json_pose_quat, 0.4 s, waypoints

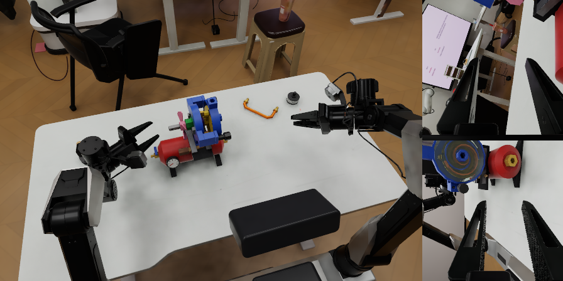R 359 -262 187, 50 78 -38, 4 -46 -89, 34. L 470 144 144, 45 -89 0, -36 -19 -91, 44. Camera -51 109 805, 55 -16 -82, -27 -96 0
{"right": {"position": [0.359, -0.262, 0.187], "rotation": [0.504, -0.823, 0.119, -0.231], "gripper": 0.034}, "left": {"position": [0.470, 0.144, 0.144], "rotation": [0.016, -0.303, 0.638, -0.708], "gripper": 0.044}}

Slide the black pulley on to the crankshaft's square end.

{"left": {"position": [0.487, 0.185, 0.119], "rotation": [0.001, -0.496, 0.522, -0.694]}}
